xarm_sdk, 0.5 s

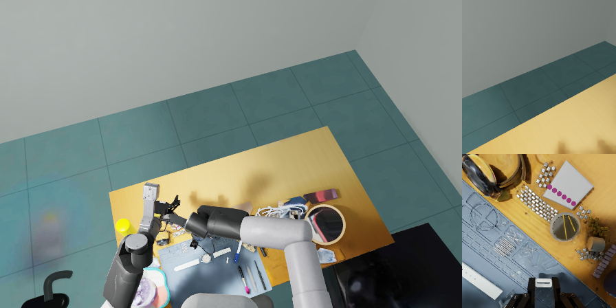R 368 112 40, 4 6 -100, 88 -48 0, 18. L 469 220 241, 82 -11 -57, -15 -99 -2, 70. Camera 65 3 1325, 47 -1 -88, 1 -100 2
right.set_servo_cartesian([368.0, 112.1, 40.4, 179.8, -3.8, 61.3])
right.set_gripper_position(222)
left.set_servo_cartesian([469.4, 219.8, 240.7, -178.0, -55.4, -10.0])
left.set_gripper_position(850)

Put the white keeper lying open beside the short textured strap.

right.set_servo_cartesian([294.6, 25.5, 40.3, 180.0, -4.2, 61.6])
right.set_gripper_position(126)
left.set_servo_cartesian([469.4, 219.8, 240.7, -177.8, -55.4, -10.2])
